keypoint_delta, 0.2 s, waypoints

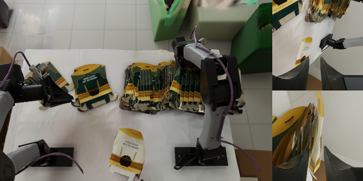R 367 812 380, 92 39 10, 39 -92 -4, 26. L -240 742 238, 81 50 30, 47 -86 19, 20. Camera 898, 2 94 34, 100 -2 0

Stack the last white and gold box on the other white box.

R500499500497506500501498499 L500500500502496501498504499
